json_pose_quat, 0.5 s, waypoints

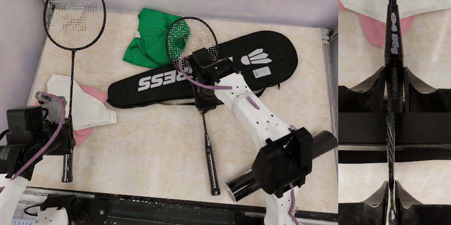R 370 -78 36, 6 2 -100, 23 -97 0, 7. L 206 338 100, 40 4 -92, 11 -99 0, 25. Camera 154 23 771, 25 2 -97, 10 -99 0
{"right": {"position": [0.370, -0.078, 0.036], "rotation": [0.005, -0.993, -0.113, -0.032], "gripper": 0.007}, "left": {"position": [0.206, 0.338, 0.100], "rotation": [0.010, -0.977, -0.052, -0.206], "gripper": 0.025}}

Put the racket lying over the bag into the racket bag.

{"right": {"position": [0.368, -0.073, 0.088], "rotation": [-0.003, -0.999, -0.028, -0.039], "gripper": 0.000}, "left": {"rotation": [0.013, -0.977, -0.050, -0.209], "gripper": 0.000}}
